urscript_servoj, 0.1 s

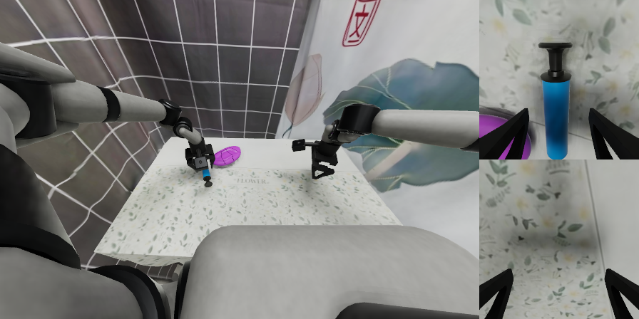R joints -60 71 -64 -131 12 67 -57, 402 -227 84, 0 0 -100, 94 -34 0, 89. L joints -84 46 -95 -77 -16 -49 -53, 431 216 53, -15 -4 -99, -32 95 1, 58. Torso joints 504. Base. Camera 65 62 484, 69 1 -72, 0 -100 -1
servoj([-1.0453, 1.2401, -1.1249, -2.2855, 0.2071, 1.1662, -0.9912]) # right
rq_move(3) # right
servoj([-1.4697, 0.8097, -1.6578, -1.3467, -0.2761, -0.8479, -0.9243]) # left
rq_move(90) # left
set_torso([0.504])
set_base([0.000, 0.000, 0.0000])

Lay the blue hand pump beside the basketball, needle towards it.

servoj([-1.4607, 0.8083, -1.6578, -1.3466, -0.2883, -0.8478, -0.9139]) # left
rq_move(85) # left
set_base([0.000, 0.000, -0.0003])
